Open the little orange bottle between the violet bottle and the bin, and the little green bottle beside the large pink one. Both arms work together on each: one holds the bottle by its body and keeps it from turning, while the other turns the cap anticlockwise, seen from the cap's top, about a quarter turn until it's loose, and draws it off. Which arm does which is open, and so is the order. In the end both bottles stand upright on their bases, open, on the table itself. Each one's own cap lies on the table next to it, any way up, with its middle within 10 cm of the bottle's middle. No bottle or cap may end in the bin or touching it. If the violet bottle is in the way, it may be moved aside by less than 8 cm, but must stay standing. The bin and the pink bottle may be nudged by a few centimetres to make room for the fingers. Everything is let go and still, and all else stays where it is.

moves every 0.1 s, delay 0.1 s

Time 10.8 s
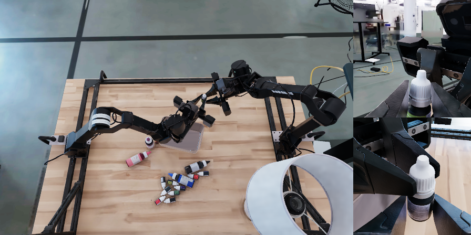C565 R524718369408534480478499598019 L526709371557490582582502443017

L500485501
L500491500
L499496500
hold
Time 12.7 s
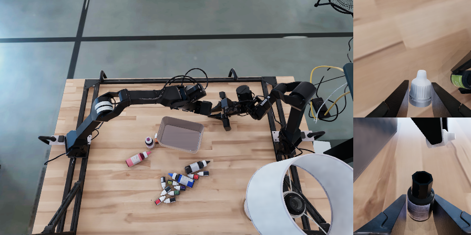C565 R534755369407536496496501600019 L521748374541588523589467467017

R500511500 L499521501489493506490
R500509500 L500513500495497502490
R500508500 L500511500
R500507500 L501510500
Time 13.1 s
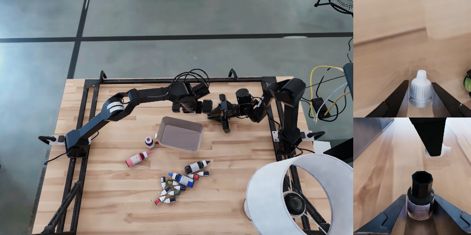C565 R534759369407536498498501600019 L520756374533594512593470481017

R501506500 L500507500
R501505500 L500502500
R501504499
R501504499
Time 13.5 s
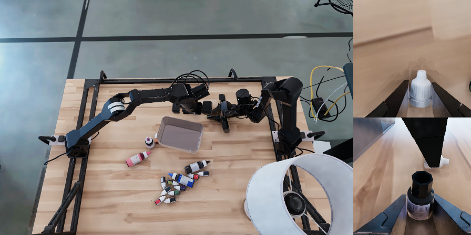C565 R534759370406534497497499600019 L520758374533594512593470481017

R501504499
R502504499
R502504499
R502504499
R502504499
R502502499499500499514 L500501500500500500514
R502501499499500499514 L500500501500500500510
R505498499499500498511 L497491499500500500508
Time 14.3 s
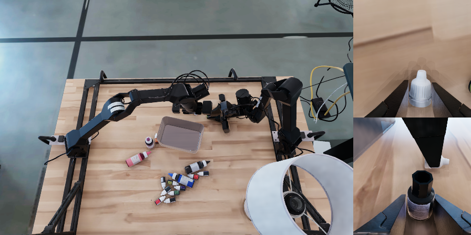C565 R534759369406534497497500600025 L520758374533594512593470481022

R507492500 L494482497
R510488500 L486469494
R510485499 L480461492
R504486500 L468458486498498501500
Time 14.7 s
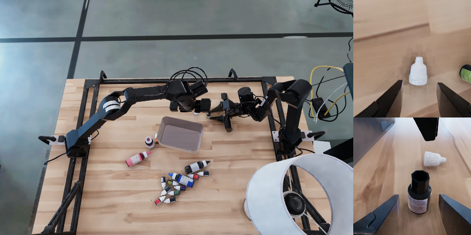C565 R537756370407536497497501600031 L516749373533594512593470481026

R497486502 L459459481495496501500
R486482505 L450469475492494501500
R478479507500498500500 L446477473491493502500
R470476509499494500500 L443492470490492502500
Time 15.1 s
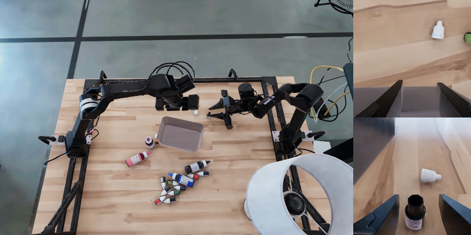C565 R534750371407536497497501600031 L500733365531595508595470489026

R465475509500490500500 L443501469489491502500
R463474509500487500500 L445515468489491502500
R462476509500486499500 L448523469490491502500
R462476509500487499500 L462536473491492502500
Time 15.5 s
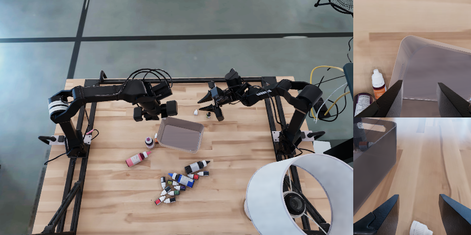C565 R520740375408537483483502599031 L478734352528596498596472505026

R463477509500488499500 L474544477492494502500
R468481507500490500500 L492539486495496501500
R473484507500492500500 L503530493498498500500
R481489505500495500500 L512516496
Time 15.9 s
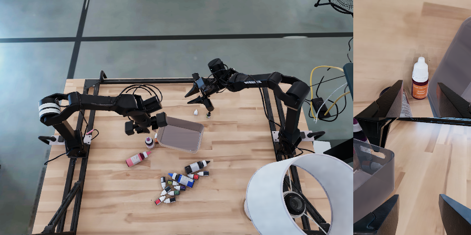C565 R506732378412537469468502595031 L469749345527596492595474516026

R487492503500497499500 L514508496
R494496501 L515501496
R498499501 L514500497
L503500500
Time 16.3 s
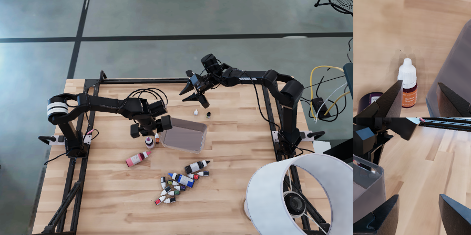C565 R502730379414538466464502593031 L475752343528596491595474516026

L491501502
L485502504
L485501503
L492500502
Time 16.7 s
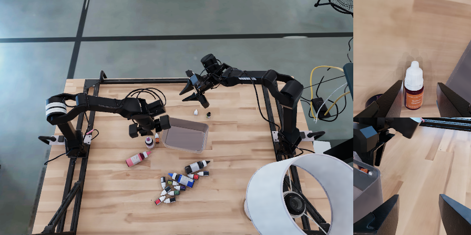C565 R502730379414538466464502593031 L472752344527596492595474516026

L498500500
hold
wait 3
L502505499499500500500
L505510498
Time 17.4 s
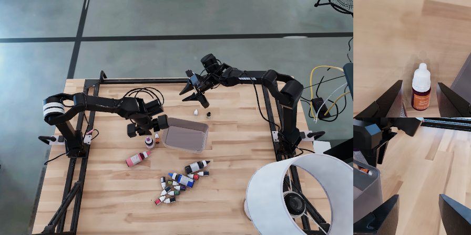C565 R502730379414538466464502593031 L470752344528596492595474516026

L506511497
L505510498
L504510499
L504509499
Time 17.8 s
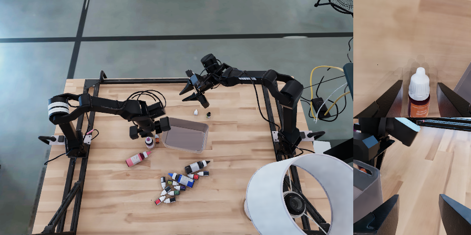C565 R502730379414538466464502593031 L472756343528596491595474516026

L502506500
L500502500
hold
hold
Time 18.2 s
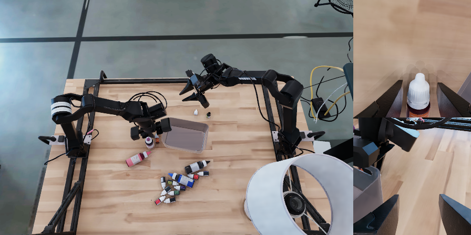C565 R502730379414538466464502593031 L473758343528596491595474516026

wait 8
L500500500499500500474
L500500500499500500474
L501500501500500500484
L501500500500500500484
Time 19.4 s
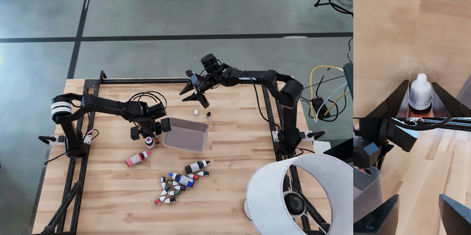C565 R502730379414538466464502593031 L473758343528596490595474516017

L501500500500500500484
L497490501
L494480502
L495468508500509491490
L496463513501518482490
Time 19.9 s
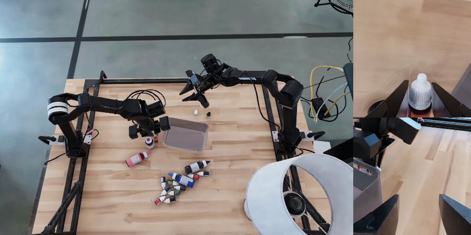C565 R502730379414538466464502593031 L471753343528595490595473515017

L502461521505527472490
L506463525508532467490
L509468527513533464490
L511471526517532463490
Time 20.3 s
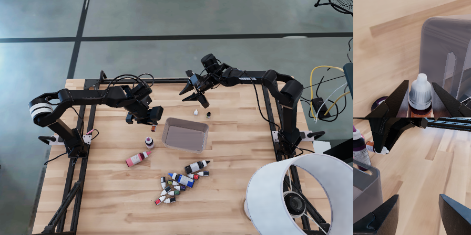C565 R502730379414538466464502593031 L472739352557580479577440479017

L513476525522529464490
L514478525525527464490
L516481525528524465490
L518482524529523466490
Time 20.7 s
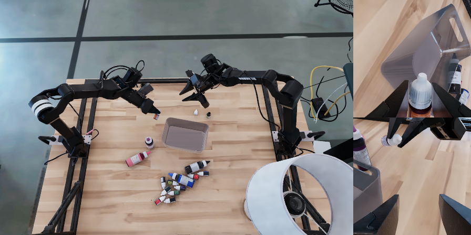C565 R502730379414538466464502593031 L478731363581552471525427437017

L522484524532520466490
L525486523534519466490
L527492520533516470490
L529496517530513473490
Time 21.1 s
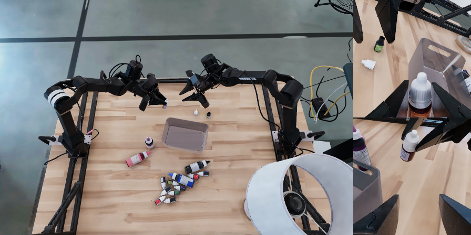C565 R502730379414538466464502593031 L487726372590526464475462411017

L525499511522509481490
L519501506515506487490
L509501503507503494490
L503500501503501497490
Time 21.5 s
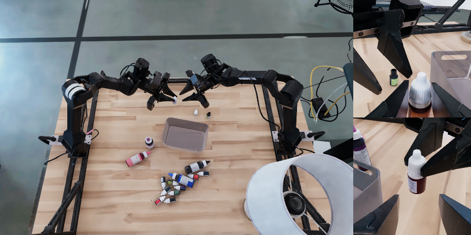C565 R502730379414538466464502593031 L496726376590515459459495409017

hold
hold
hold
hold
